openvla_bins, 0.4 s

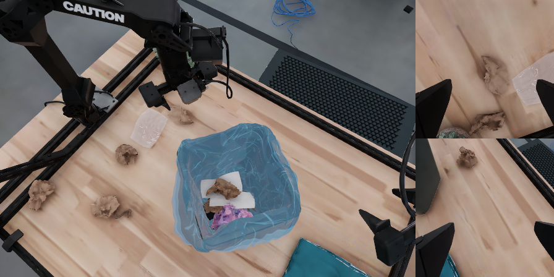R 331 125 505, -31 -24 92, 88 -43 18, 79. L -63 -100 679, 6 46 88, -87 45 -18, 79. Camera 710, -1 -41 -91

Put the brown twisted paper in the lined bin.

128 128 128 128 128 128 254 126 127 146 134 126 135 255
